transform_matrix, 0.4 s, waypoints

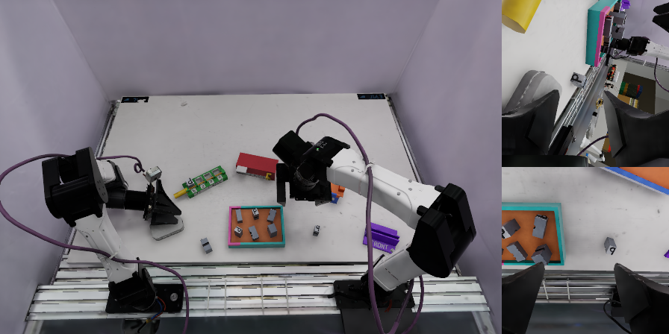R 219 -119 139, 30 0 -95, -1 -100 0, 84. L 225 243 57, 7 -92 -38, 4 -38 93, 56. Camera -172 7 881, 56 1 -83, -2 -100 -2
right matrix: 0.953 -0.006 0.302 0.219 -0.007 -1.000 0.001 -0.119 0.302 -0.004 -0.953 0.139; gripper: 0.084
left matrix: 0.997 0.043 0.066 0.225 0.077 -0.377 -0.923 0.243 -0.014 0.925 -0.379 0.057; gripper: 0.056

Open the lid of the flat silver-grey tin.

right matrix: 0.953 -0.007 0.302 0.219 -0.007 -1.000 0.000 -0.119 0.302 -0.002 -0.953 0.139
left matrix: 0.932 -0.308 -0.191 0.219 -0.352 -0.647 -0.677 0.262 0.085 0.698 -0.711 0.077; gripper: 0.072
